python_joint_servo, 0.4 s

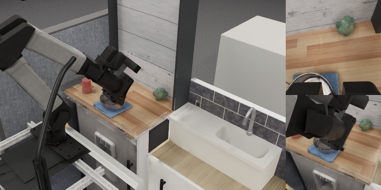R joints -13 63 22 -5 -11 1, 258 -26 39, 70 3 -71, -11 -98 -15, 5. Camera -427 -743 730, 62 56 -55, 67 -74 1
arm.servo_j([-0.226, 1.092, 0.379, -0.094, -0.186, 0.015])
arm.gripper.move(0.005)

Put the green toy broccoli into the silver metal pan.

arm.servo_j([-0.226, 1.066, 0.458, -0.150, -0.188, 0.015])
arm.gripper.move(0.025)
